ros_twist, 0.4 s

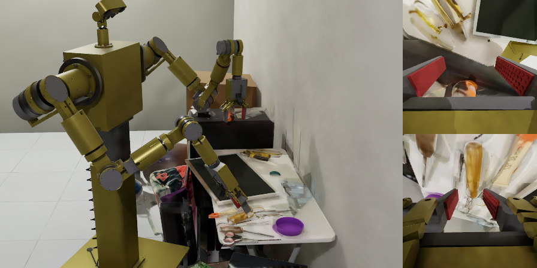R 617 -179 55, 42 30 -86, -73 68 -12, 45. L 413 425 156, -2 -1 -100, -70 -71 2, 83. Camera 983 -1618 864, -32 88 -34, 94 34 0

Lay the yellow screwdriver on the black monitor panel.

right_twist: {linear: {x: 0.001, y: 0.001, z: -0.004}, angular: {x: 0.00, y: 0.00, z: -0.02}}
right_gripper: {position: 0.047}
left_twist: {linear: {x: 0.000, y: 0.000, z: 0.000}, angular: {x: 0.00, y: 0.00, z: 0.00}}
left_gripper: {position: 0.083}
